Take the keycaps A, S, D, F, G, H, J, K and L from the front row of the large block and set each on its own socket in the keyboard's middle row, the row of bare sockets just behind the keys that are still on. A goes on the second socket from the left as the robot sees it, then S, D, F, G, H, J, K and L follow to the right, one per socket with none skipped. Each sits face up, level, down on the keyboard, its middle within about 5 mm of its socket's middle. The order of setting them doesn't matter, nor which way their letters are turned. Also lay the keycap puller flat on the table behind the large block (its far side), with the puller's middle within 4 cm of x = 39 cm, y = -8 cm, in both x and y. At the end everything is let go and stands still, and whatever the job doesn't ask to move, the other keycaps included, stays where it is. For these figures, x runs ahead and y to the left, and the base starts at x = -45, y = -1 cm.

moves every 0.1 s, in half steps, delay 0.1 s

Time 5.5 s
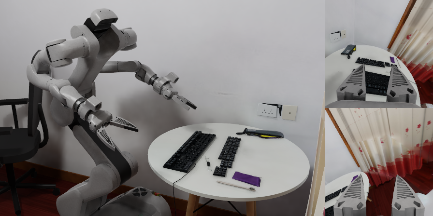C521 R466654569577533445437527427120e356614687 L540664688574545449457474414086e401614764 E500544

L525516476528536503460e637582573
L528516470532542501470
L531514470530542502495
L532518476531540503500
L533516478531540503500e695488556
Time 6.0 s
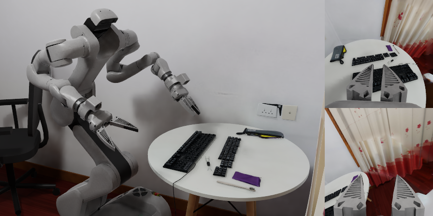C521 R466654569577533445437527428120e356614687 L546671684553562443432492427034e435628778 E500544

L534516482532540501500e692442558
L539522494536540500500
L531526489535540503500
L536522493534540501500
L535520491533540502500
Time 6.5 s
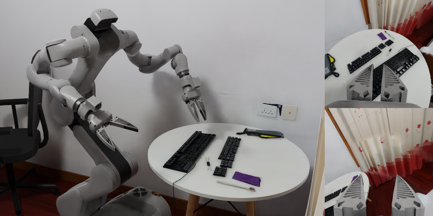C521 R466654569577533445437527428120e356614687 L552678680530580448411505455034e480613787 E500544

L539518491533538502500
L545514492533538500500e623330436
L551506490532538498500e612350419
L558504493531538496500
L572492481533544495500e602510411
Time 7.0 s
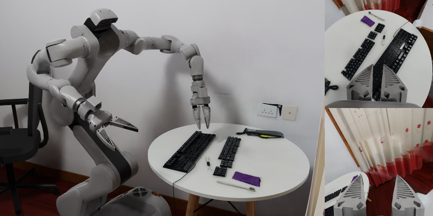C521 R466654569577533445437527428120e356614687 L555688679510594466401506488034e510584776 E500544

L576490474537550497500e612522390
L572492464543556500500e621512367
L570486461542556499500e615494359
L571482463544556497500e603478355
L567474468537548495500e580466375
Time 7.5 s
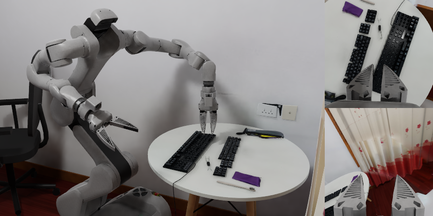C521 R466654569577533445437527428120e356614687 L561696678499599485401501515034e525587761 E500544

L561470472527538494500e556458400
L547464469510522493500e530462444
L526476478501510494500
L508492490
hold
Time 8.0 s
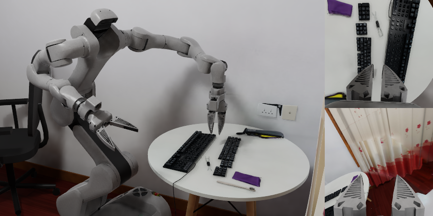C521 R466654569577533445437527428120e356614687 L570692674500600501406500535034e536582744 E500544

hold
hold
L491510479501494502496
L487516458501488502500
L474520421500484500500
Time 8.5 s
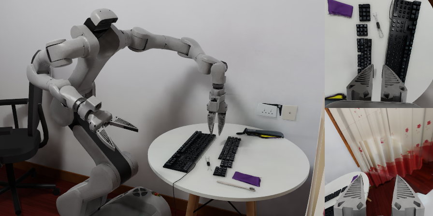C521 R466654569577533445437527428120e356614687 L569693672500600501406499533031e537583740 E500544

L465524396500484500500
L459524383500486500500e514510383
L461522382500486500500e504506380
L470514378499484498500
L462524381500484500500
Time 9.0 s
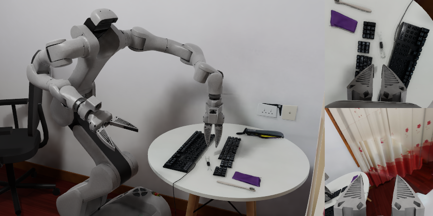C521 R466654569577533445437527428120e356614687 L562699646499600501402499519030e539587716 E500544

L472524413500484500500
L490516427499482496500e480466408
L499510455499490496500e484482443
L501506476
L496504491
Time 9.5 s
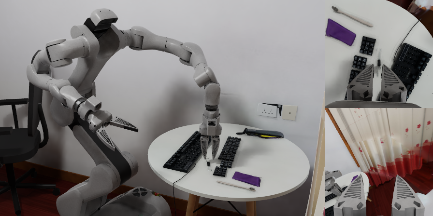C521 R466654569577533445437527428120e356614687 L557705630500600501400500508030e536582695 E500544

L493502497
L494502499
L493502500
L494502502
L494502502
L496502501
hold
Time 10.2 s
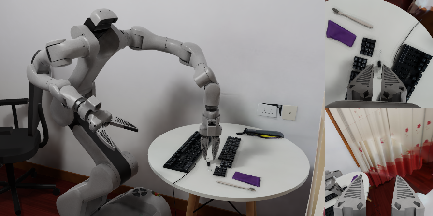C521 R466654569577533445437527428120e356614687 L557705629500600501400500508030e536582694 E500544

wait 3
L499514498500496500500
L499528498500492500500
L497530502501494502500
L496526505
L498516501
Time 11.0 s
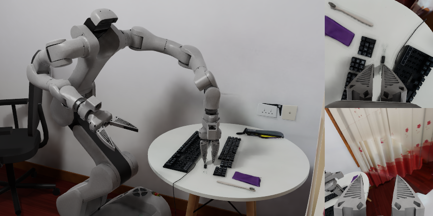C521 R466654569577533445437527428120e356614687 L556710629499600501400499505030e535585693 E500544

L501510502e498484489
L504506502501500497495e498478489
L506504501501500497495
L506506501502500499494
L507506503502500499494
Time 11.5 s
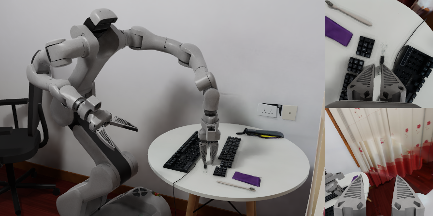C521 R466653569577533445437527428120e356614687 L555711628499600500400499505024e534583692 E500544

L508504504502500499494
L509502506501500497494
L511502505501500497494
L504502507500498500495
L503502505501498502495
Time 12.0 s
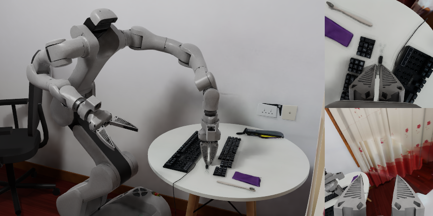C521 R466653569577533445437527428120e356614687 L556711628500600500400500505012e534583692 E500544

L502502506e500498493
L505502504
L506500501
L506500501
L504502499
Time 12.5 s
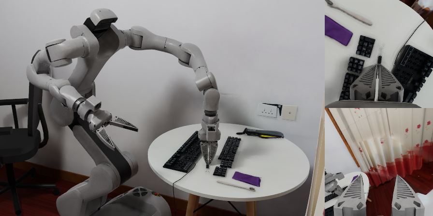C521 R466653569577533445437527428120e356614687 L556711629499600501400499505006e534583692 E500544

hold
hold
hold
L502502499500502500524
L502502499500502500524
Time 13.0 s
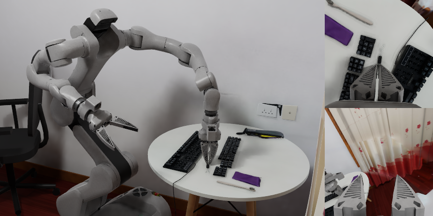C521 R466653569577533445437527428120e356614687 L556711629499600501400499504010e534583691 E500544

L497502499500500500514
L496502501
L495504503
L493504504
L495504503
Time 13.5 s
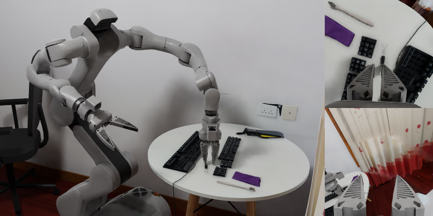C521 R466653569577533445437527428120e356614687 L557711628500600500400500505028e534582691 E500544

L494490499
L497478495
L496472476500508500500
L493472461500516500500e485460459
L501482458498514497500e485464462
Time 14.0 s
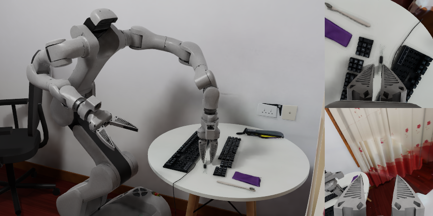C521 R466653569577533445437527428120e356614687 L554709628498600502400498508028e534580690 E500544

L505486461495510496500
L507496478496506498500
L507500488
L510498493e495490489
L508498494e495490489
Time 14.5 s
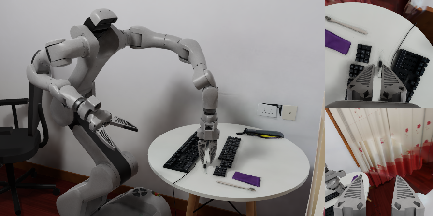C521 R466654569577533445437527428120e356614687 L553708624498600501401498514028e532576685 E500544

L512492485
L508496490
L504500495
hold
hold
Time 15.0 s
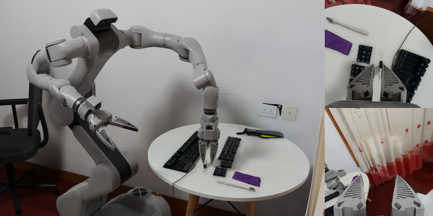C521 R466654569577533445437527428120e356614687 L554707623499600500401499514028e531575684 E500544

hold
hold
hold
L491502501
L481502500500502500500
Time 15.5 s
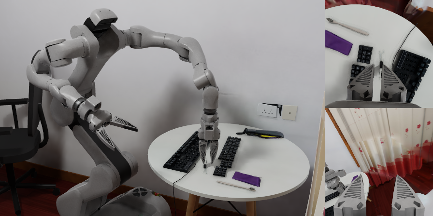C521 R466654569577533445437527428120e356614687 L554707622500600500401500514028e531575684 E500544

L482510505
L491520508e494500487
L496524508e492500484
L506514491
L501512494
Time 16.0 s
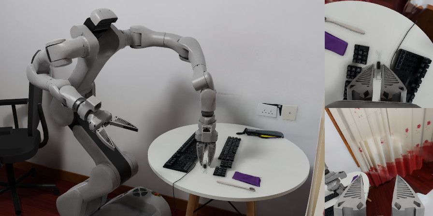C521 R466654569577533445437527428120e356614687 L552710623500600500401500515028e531575683 E500544

L498514501
L499512503503502501495
L499508503503502501495
L499504498500500500494
L501502502500500500494
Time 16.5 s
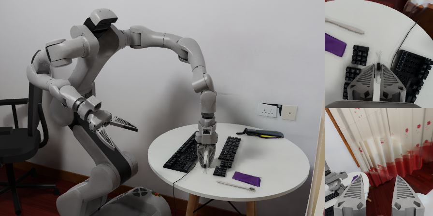C521 R466654569577533445437527428120e356614687 L552712622500600501401499516023e530576682 E500544

L498502501500500500494e499494496
L497504502501500502494
L501498494500500500494
L503500501500500500495
L502502503500500500495
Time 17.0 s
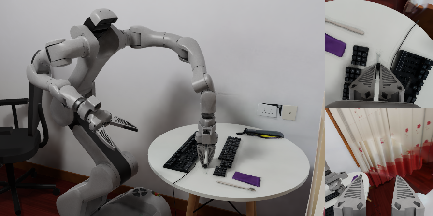C521 R466654569577533445437527428120e356614687 L552712622499600501401499516012e529575681 E500544

L502502503500500500495
hold
L497502499500500500507
L499492498
L497484499
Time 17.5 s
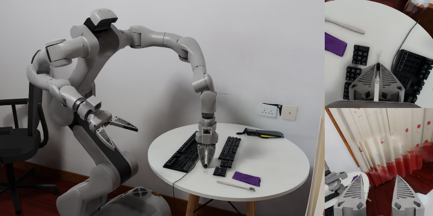C521 R466654569577533445437527428120e356614687 L552712622500600501401500516012e530574682 E500544

L514470510501504497500
L530460516498508494500
L578454537498510489500
L615454554498510489500
L633468560496508491500
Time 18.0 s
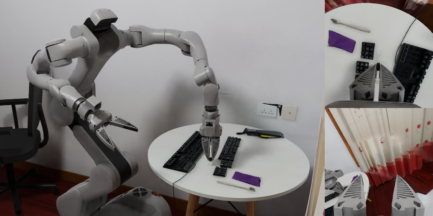C521 R466654569577533445437527428120e356614687 L561704628504600500403504522012e532568687 E500544

L635482559493508490500
L635502562495508489500
L633516563496510491500
L597526546497510492500
L563532533497508492500
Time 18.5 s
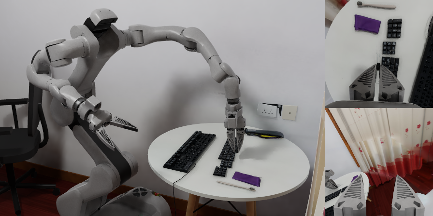C521 R466654569577533445437527428120e356614687 L594702643513599496406513530012e536567697 E500544

L529528519499506496500e508526516
L516522513e506522508
L502518511
L503510505
L502506503
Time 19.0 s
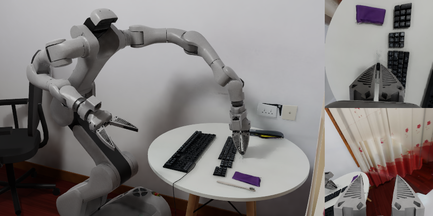C521 R466654569577533445437527428120e356614687 L600707647515599495407516533012e537571699 E500544

L501504502
hold
L501504502
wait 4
L500510500
L497520499
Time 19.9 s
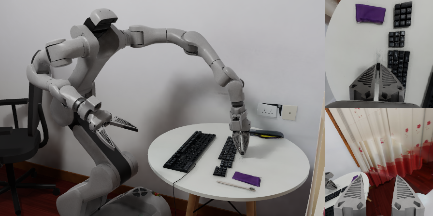C521 R466654569577533445437527428119e356614687 L600708647515599495407516534012e537572699 E500544

L499520498
L499516498
L501510497499500498514
L501506497499500498512
L499502498498498501507
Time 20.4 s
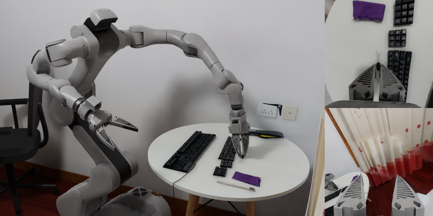C521 R466654569577533445437527428119e356614687 L600711647516599495407517534019e537574698 E500544

hold
L501486502
L498472501
L485464510504500507500
L471462522506500513500
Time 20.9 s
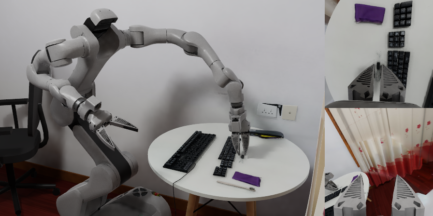C521 R466654569577533445437527428119e356614687 L599708648514599495407515534022e538572701 E500544

L447466535504498514500
L426474551504498514500
L416488558506498513500
L414496559506498513500e507486569
L449512536503500508500e507508543
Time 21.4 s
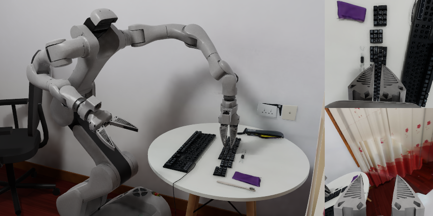C521 R466654569577533445437527428119e356614687 L581703658502600500406502534022e539564709 E500544

L486530519
L501528504
L502520499
L502510496
L503502498
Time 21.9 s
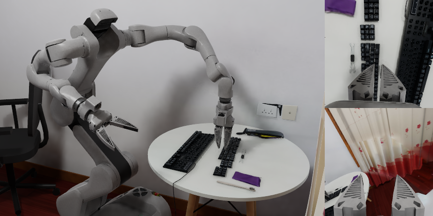C521 R466654569577533445437527428119e356614687 L577707662499600501406499534022e539567713 E500544

L505500497
L505500497
L503500498
L502500496
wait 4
L498508501
L494514502
L491514504
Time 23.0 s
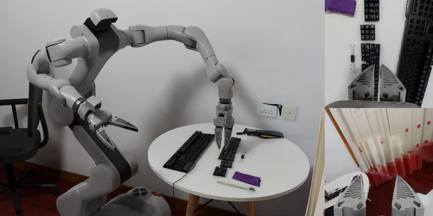C521 R466654569577533445437527428119e356614687 L577708662500600501406500534022e540567713 E500544

L486512504
L483508507
L481504510
L482496509
L488486508
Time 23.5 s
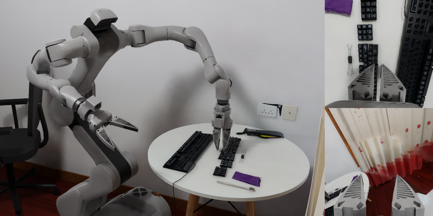C521 R466654569577533445437527428119e356614687 L575710662501600500406501535023e540568714 E500544

L507490503
L521496498
L515510497
L503522501
L498516501501500502495
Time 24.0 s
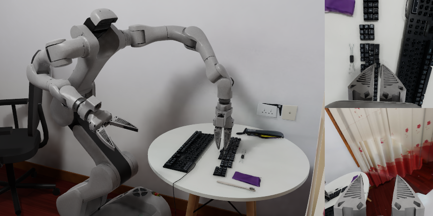C521 R466654569577533445437527428119e356614687 L577709662500600501406500534023e540567713 E500544

L500508500500500500495
L500504500500500500494
L498502501500498500494
L499502503501498502494
L498502504501498502495
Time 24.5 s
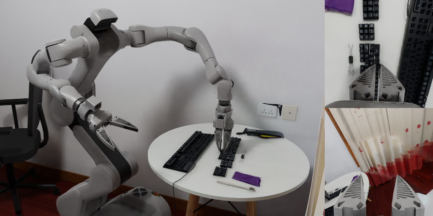C521 R466654569577533445437527428119e356614687 L577711661500600501406500534013e540569713 E500544

L499502503500500500495
hold
L497492502500500500507
L497484502
L486468504500502500500
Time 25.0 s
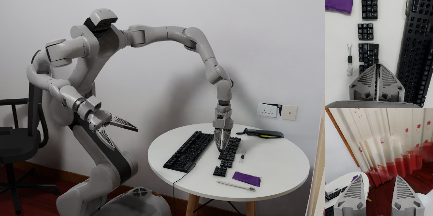C521 R466654569577533445437527428119e356614687 L576710662500600501406500534013e540568714 E500544

L474456508500504500500
L438452512500506500500
L411452518500506500500
L394466525500506500500
L392480526500506500500e496500560
